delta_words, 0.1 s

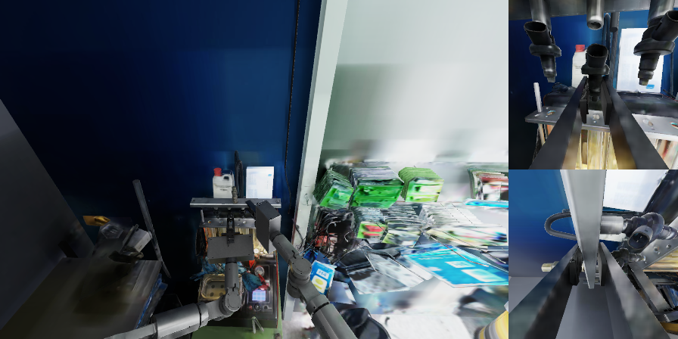R -25 576 622, -51 0 86, 0 100 1, 17. L -105 664 636, -9 -20 98, 100 -1 9, 12. Base. Camera 1031, -1 55 83, 100 1 0

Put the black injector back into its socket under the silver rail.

R right 0 close 17 L up 3 tipaway 0 close 12 B500500500
